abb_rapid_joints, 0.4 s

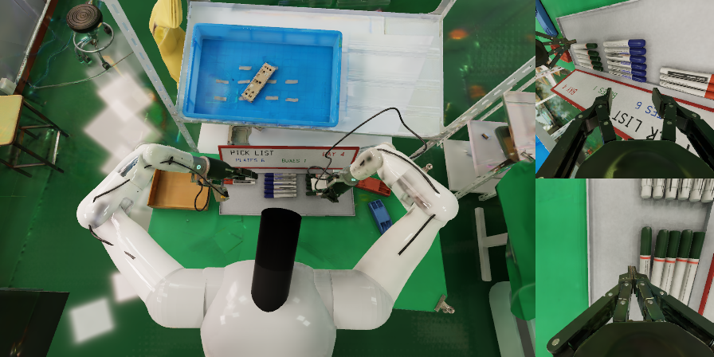R joints 111 -46 -93 74 -82 -72 23, 376 -235 55, -2 21 -98, 100 9 0, 0. L joints -109 41 81 -77 66 65 75, 422 73 154, 13 -62 -77, 11 78 -61, 59. Camera 32 10 1247, 33 -1 -94, 1 -100 1
T_ROB_R: MoveAbsJ [111.3,-46.3,-92.9,74.1,-82.3,-72.2,22.7], vmax, fine, tool0;
T_ROB_R: g_MoveTo 0.0;
T_ROB_L: MoveAbsJ [-108.8,41.3,80.8,-76.7,65.6,65.1,75.1], vmax, fine, tool0;
T_ROB_L: g_MoveTo 59.3;

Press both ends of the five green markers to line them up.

T_ROB_R: MoveAbsJ [110.9,-45.8,-93.2,74.8,-82.4,-71.6,27.4], vmax, fine, tool0;
T_ROB_L: MoveAbsJ [-109.3,39.9,80.6,-76.3,64.9,66.6,76.1], vmax, fine, tool0;
T_ROB_L: g_MoveTo 59.7;
